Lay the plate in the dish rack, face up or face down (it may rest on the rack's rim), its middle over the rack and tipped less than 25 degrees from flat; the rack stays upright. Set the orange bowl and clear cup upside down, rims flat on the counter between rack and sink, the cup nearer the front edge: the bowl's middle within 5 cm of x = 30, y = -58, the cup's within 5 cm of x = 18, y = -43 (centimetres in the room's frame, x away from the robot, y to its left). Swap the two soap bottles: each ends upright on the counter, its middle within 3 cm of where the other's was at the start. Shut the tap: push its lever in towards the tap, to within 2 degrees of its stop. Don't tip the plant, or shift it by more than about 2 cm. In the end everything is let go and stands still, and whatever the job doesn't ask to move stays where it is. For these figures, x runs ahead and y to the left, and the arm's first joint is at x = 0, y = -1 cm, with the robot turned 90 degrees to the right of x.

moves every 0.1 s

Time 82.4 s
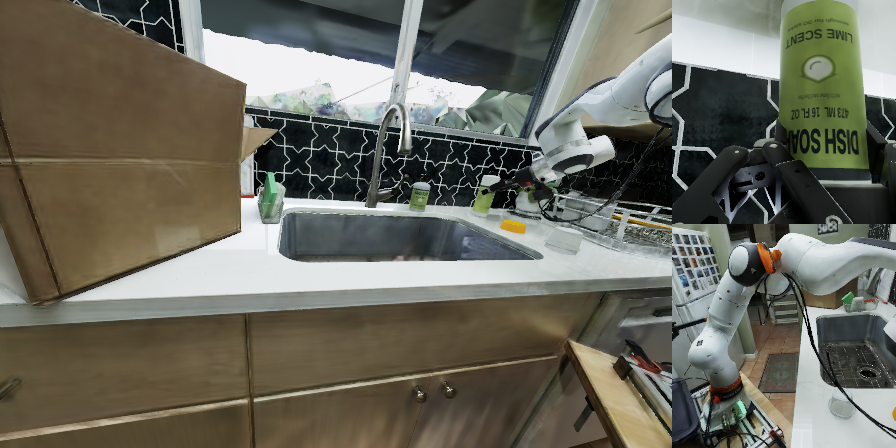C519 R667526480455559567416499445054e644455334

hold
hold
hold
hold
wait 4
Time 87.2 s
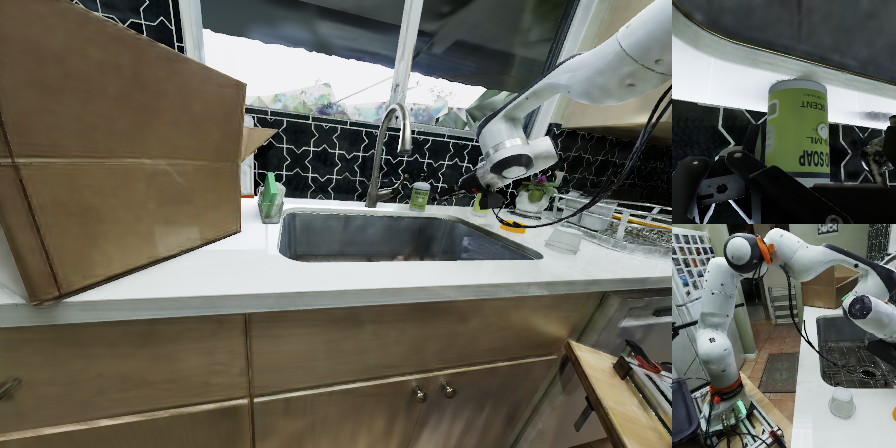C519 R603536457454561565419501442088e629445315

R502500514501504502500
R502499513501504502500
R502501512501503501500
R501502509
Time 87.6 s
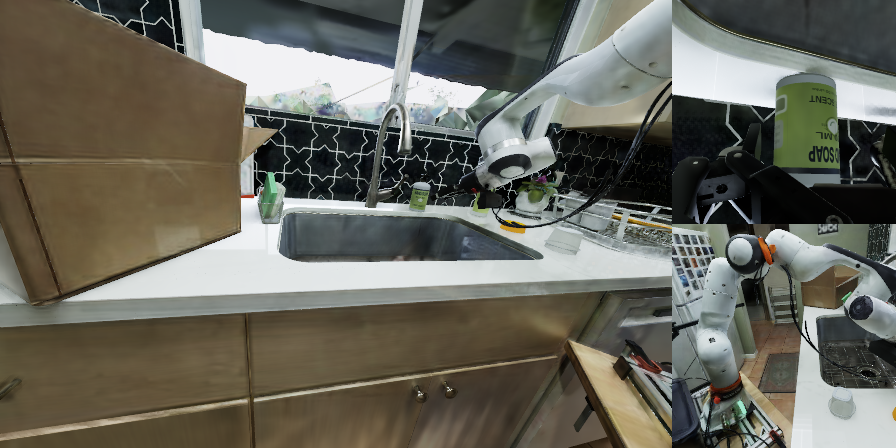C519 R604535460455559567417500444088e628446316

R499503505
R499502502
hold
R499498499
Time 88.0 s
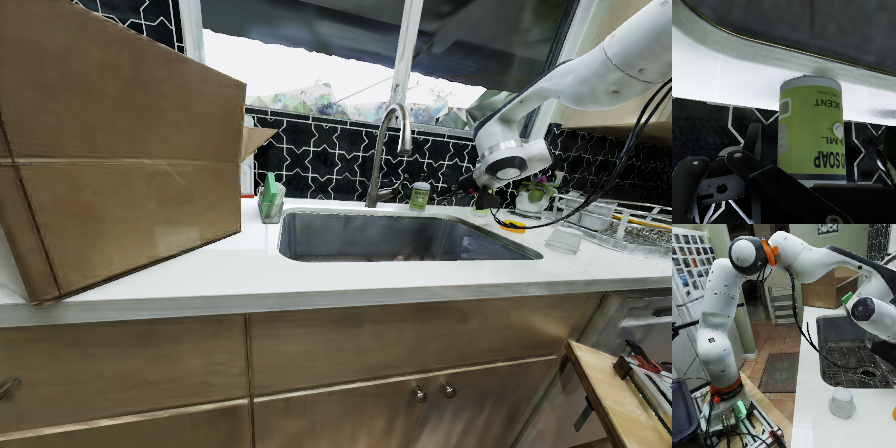C519 R604536461456559567417500445088e627447318

R500498498
R500498498
R500499498
R500499498
R500499498
R500499497
R500499497
R491498510
R482498523
R476499534
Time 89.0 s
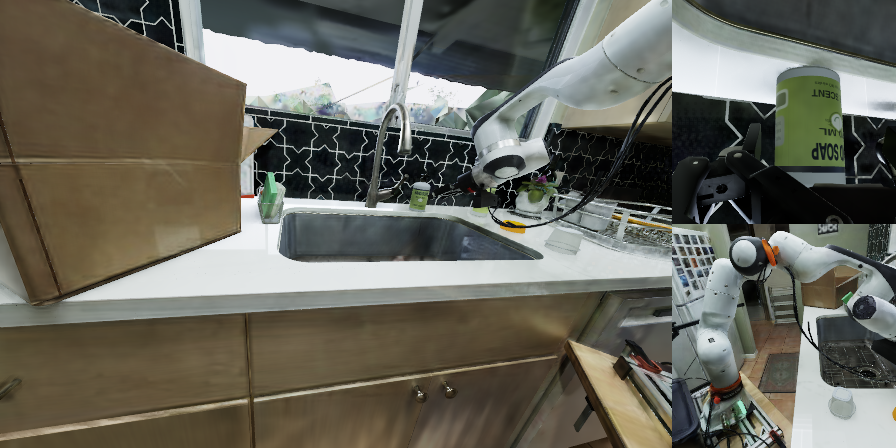C519 R601534463455558568417499445088e627448319

R474504542
R476510542
R479513541
R486512531
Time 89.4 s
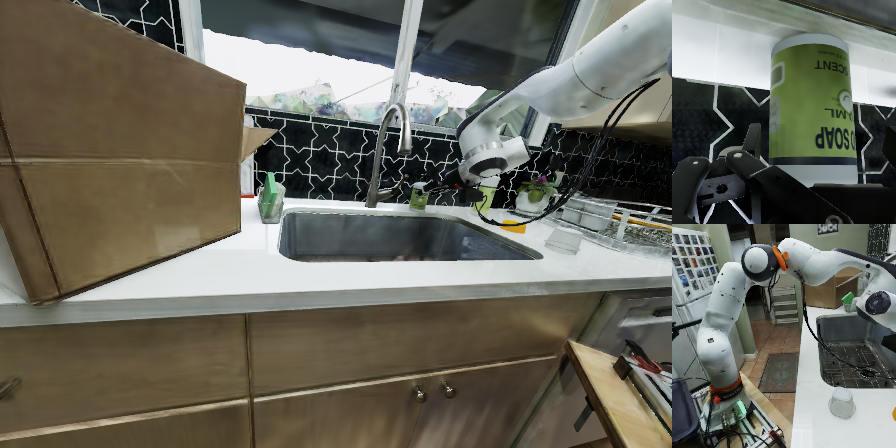C519 R595534472455558568416499445088e623454324

R491510521
R496508513
R498505508
R499504506
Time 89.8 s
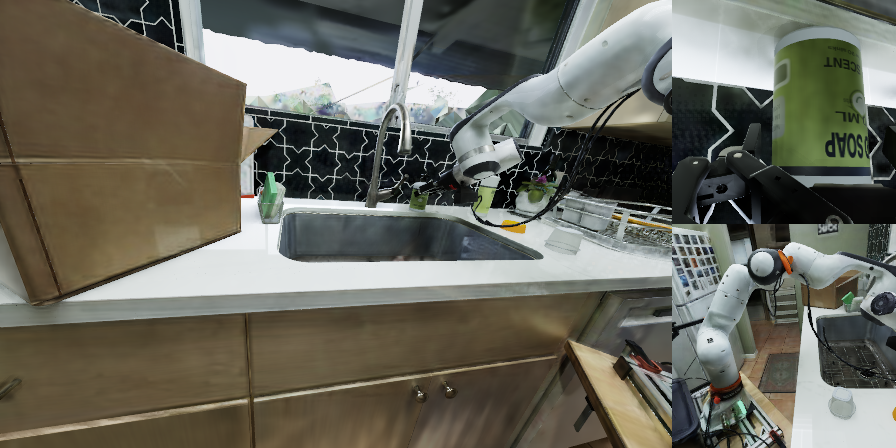C519 R594535475455558568416499446088e621457326

R498504505
R498505504
R498505503
R498504501
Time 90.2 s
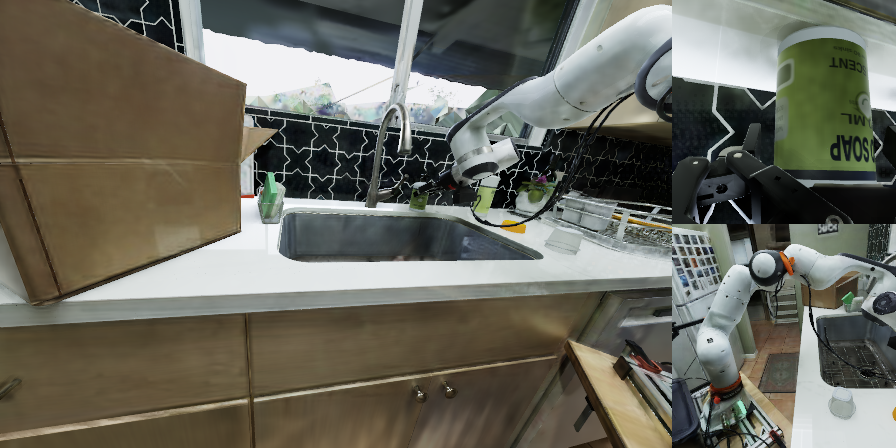C519 R593536476456559568416500445088e620458327

R499501501
hold
R500498499
R501498499
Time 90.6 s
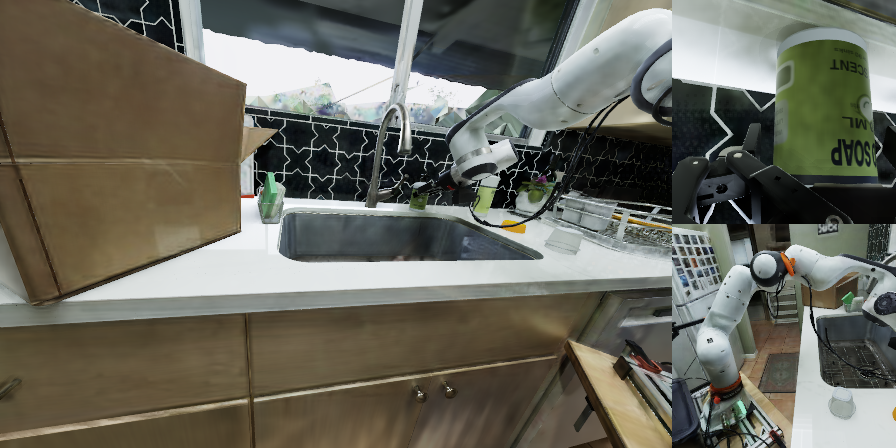C519 R593537477456559567417500445088e620459327

R501499498
R501499498
R500499498
R500499498
R500499498
R500499498
R500499498500500501460
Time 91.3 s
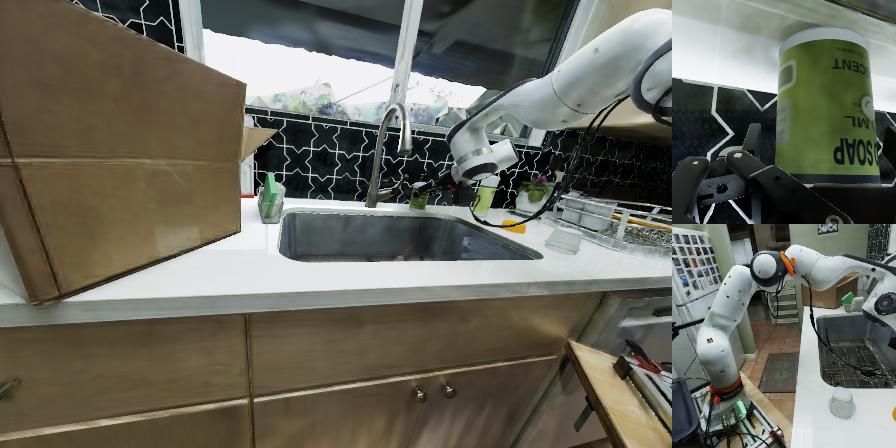C519 R593536477455559567417500445087e620459328

R500499498500500501460
R500499498500500500460
R500499498500500500460
R500499498500500500460
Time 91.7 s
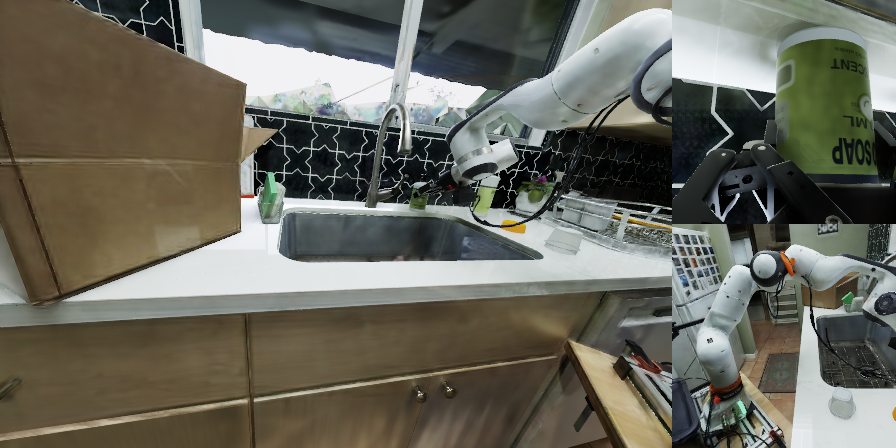C519 R593536477455559567417500444066e620459327

R500499498500500500460
R500499498500500500460
R500499498
R500499498
R500499498
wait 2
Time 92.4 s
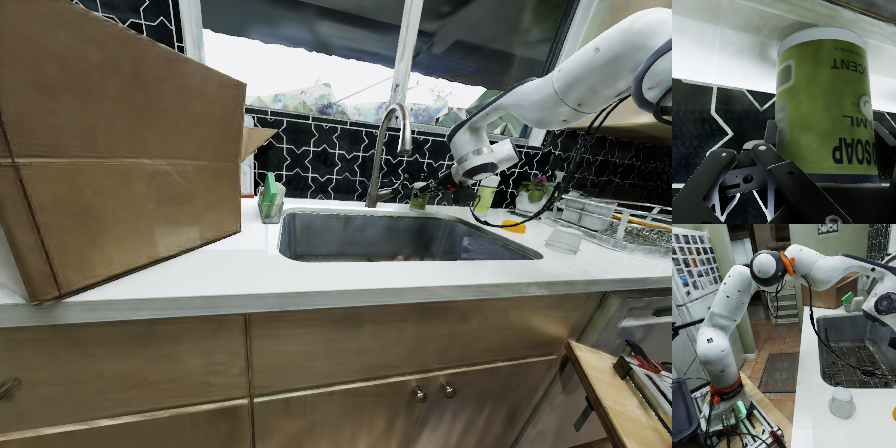C519 R593536477455559567417500444066e620459327

hold
hold
hold
R500491501
R500482501
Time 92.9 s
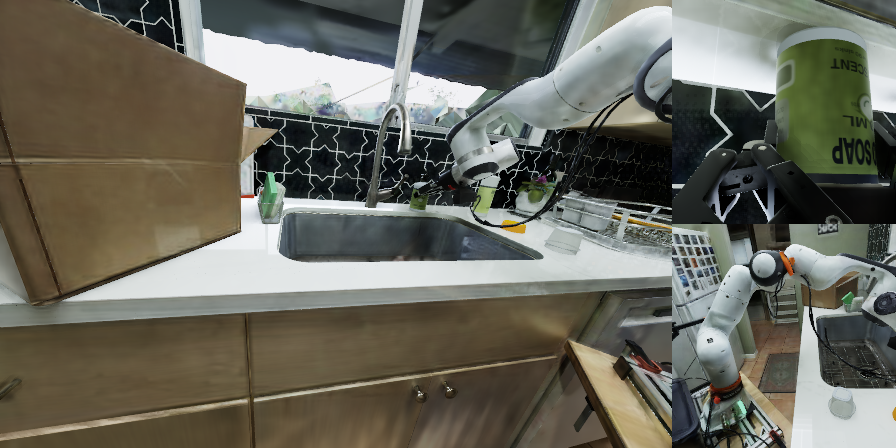C519 R593536476455559567417500444066e620458327

R500482501
R500483501
R500488501
R500493501
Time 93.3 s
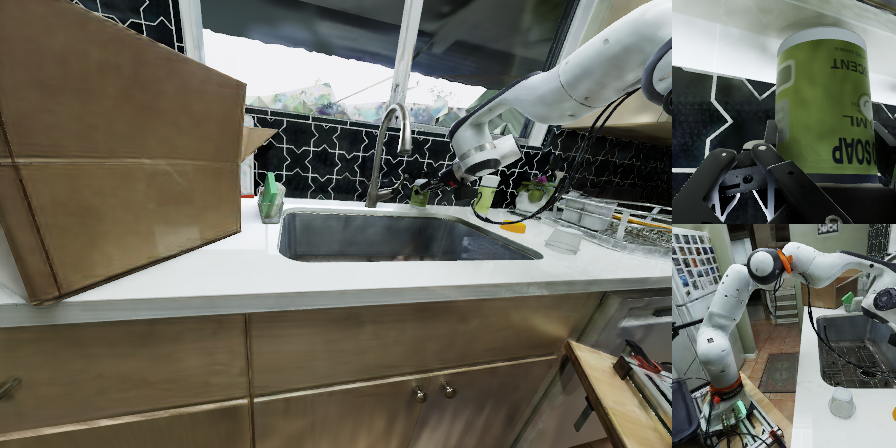C519 R593533476455559567417500444066e621457326

R500495502
R500495502
R499495502
R499495503
